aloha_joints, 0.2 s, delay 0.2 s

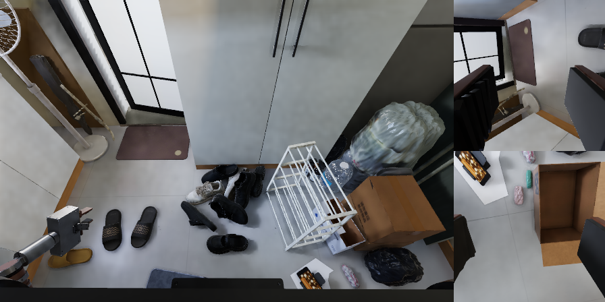R joints -152 81 129 -101 47 52 -23, 123 -641 521, 8 -9 -99, -15 -99 8, 66. L joints -46 -73 89 -94 49 1 21, 452 557 592, 75 -14 -65, -64 11 -76, 42. Torso joints 498. Base. Camera 153 -1 1434, 59 1 -81, 0 -100 0
[-0.803, -1.269, 1.560, -1.648, 0.851, 0.015, 0.366, 0.58, -2.658, 1.415, 2.260, -1.763, 0.812, 0.908, -0.398, 0.92, 0.498, 0.000, 0.000, 0.000]

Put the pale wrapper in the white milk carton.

[-0.803, -1.264, 1.558, -1.655, 0.865, 0.014, 0.348, 0.56, -2.657, 1.415, 2.260, -1.769, 0.814, 0.911, -0.398, 0.92, 0.468, 0.000, 0.000, 0.000]
